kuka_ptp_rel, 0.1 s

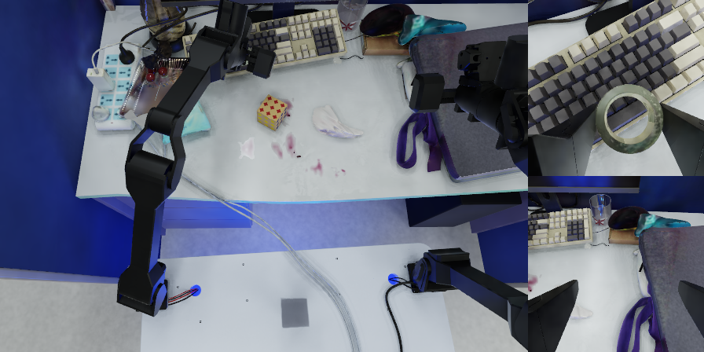R joints 0 68 73 -44 -1 1, 345 -305 277, 76 2 -65, 1 -100 -2, 86. L joints -23 135 119 -34 -3 2, 567 79 97, 61 -20 -77, -38 -92 -6, 47. Camera -6 58 835, 31 -2 -95, -6 -100 0

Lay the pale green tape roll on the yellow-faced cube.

L: PTP_REL {A1 -3.40, A2 -4.16, A3 -5.89, A4 -0.72, A5 0.62, A6 -0.56}
L: GRIP(43.5)
